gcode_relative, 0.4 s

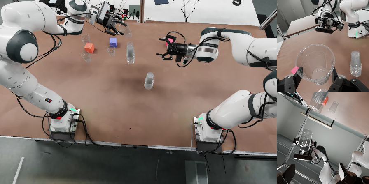R 372 -106 370, 14 99 -5, -88 11 -46, 89. L 486 114 379, -12 -90 -42, -93 25 -27, 62. Camera -266 -20 1124, 39 1 -92, 7 -100 1

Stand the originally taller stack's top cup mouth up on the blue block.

T1 G91 G1 X0.4 Y0.2 Z-0.1 A-2.9 B-22.8 C1.5 S89.8
T2 G91 G1 X31.8 Y27.4 Z-24.8 A3.3 B1.9 C3.2 S62.5
